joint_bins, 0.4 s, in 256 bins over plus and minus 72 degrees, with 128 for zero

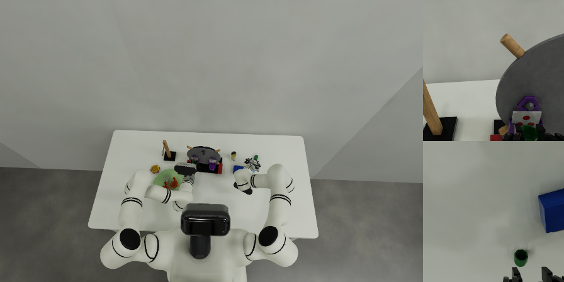R joints 64 91 -177 -73 26 60 -48, 482 -278 65, 62 -33 -72, 50 87 4, 33. L joints -68 -105 176 85 1 -72 -123, 457 57 117, 82 -11 -57, -14 -99 -2, 21. Camera -86 -41 1330, 49 0 -87, -2 -100 -1

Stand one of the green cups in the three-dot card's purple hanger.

125 129 132 130 124 129 121 144 132 127 124 128 130 128 133 0
